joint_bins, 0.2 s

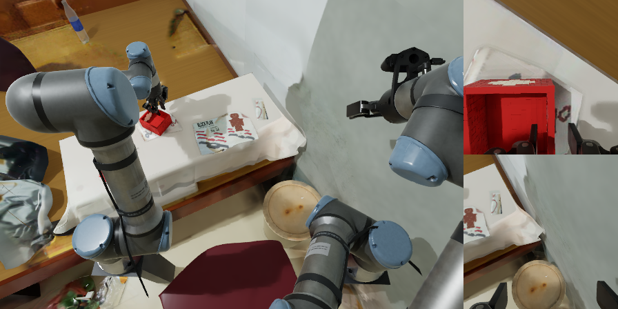R joints 59 -145 115 -84 -74 -28, 265 -317 428, 48 3 -87, 1 -100 -3, 87. L joints -82 -112 -107 -51 90 -53, 579 352 58, 0 0 -100, 88 -48 0, 34. Camera -169 0 963, 51 3 -86, 3 -100 -2

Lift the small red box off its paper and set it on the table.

128 128 128 128 128 128 254 128 127 128 129 128 128 100
